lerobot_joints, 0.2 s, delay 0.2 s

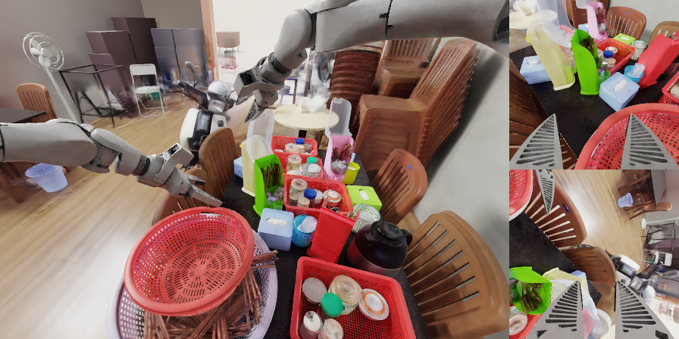R joints 68 -25 -115 -82 28 -14 36, 740 71 495, 57 42 -70, 56 42 71, 59. L joints -63 73 136 -107 -72 20 -23, 580 183 265, 39 -56 -73, -81 -58 1, 119. Base. Camera 53 25 746, 81 1 -58, 1 -100 1
{"right_j1.pos": 67.5, "right_j2.pos": -24.5, "right_j3.pos": -115.0, "right_j4.pos": -82.4, "right_j5.pos": 28.4, "right_j6.pos": -13.6, "right_j7.pos": 36.2, "right_grip.pos": 49, "left_j1.pos": -63.3, "left_j2.pos": 72.9, "left_j3.pos": 135.6, "left_j4.pos": -106.8, "left_j5.pos": -72.2, "left_j6.pos": 19.6, "left_j7.pos": -22.5, "left_grip.pos": 99, "forward.pos": 0.0, "left.pos": 0.0, "turn_left.pos": 0.0}

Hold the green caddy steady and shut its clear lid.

{"right_j1.pos": 67.5, "right_j2.pos": -24.5, "right_j3.pos": -115.0, "right_j4.pos": -82.4, "right_j5.pos": 28.4, "right_j6.pos": -13.6, "right_j7.pos": 36.2, "right_grip.pos": 51, "left_j1.pos": -63.3, "left_j2.pos": 72.9, "left_j3.pos": 135.6, "left_j4.pos": -106.8, "left_j5.pos": -72.2, "left_j6.pos": 19.6, "left_j7.pos": -22.5, "left_grip.pos": 100, "forward.pos": 19.7, "left.pos": 0.9, "turn_left.pos": -1.8}
